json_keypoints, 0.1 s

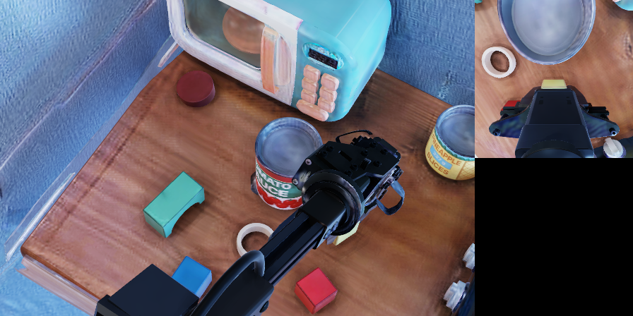R 401 -10 42, 4 9 -100, 93 -37 0, 28. Camera 94 -88 781, 37 24 -89, 55 -84 0
{"arm": {"points": [396.4, -20.6, 161.1, 379.0, -1.1, 41.6, 423.5, -18.9, 41.8]}}

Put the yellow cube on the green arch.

{"arm": {"points": [369.6, -10.7, 184.3, 367.8, 3.2, 64.7, 386.0, -5.0, 65.1]}}
